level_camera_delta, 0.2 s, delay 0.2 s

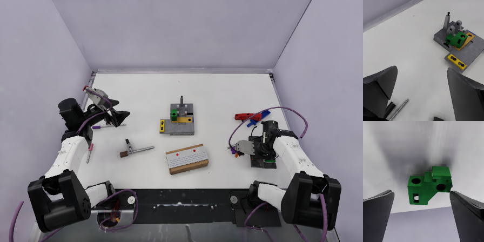R 394 807 292, 10 99 9, 8 -10 99, 84. L -252 646 450, 69 15 70, 71 0 -70, 80. Camera 853, 1 86 51, 100 -1 0

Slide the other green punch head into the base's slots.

R506514510504499498499 L500500500500500500501
